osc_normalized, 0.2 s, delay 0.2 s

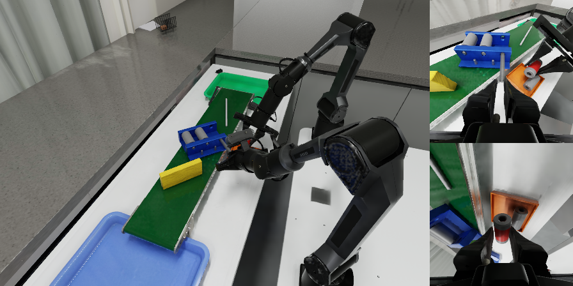R 260 -90 75, 32 34 -88, -93 -7 -36, 30. L 280 24 108, 57 -61 -55, -73 -68 0, 9. Camera 152 588 683, 23 -70 -67, -95 -31 0

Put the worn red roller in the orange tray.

[0.000, 0.000, 0.000, 0.000, 0.000, 0.000, 1.00, 0.000, 0.000, 0.000, 0.000, 0.000, 0.000, 1.00]
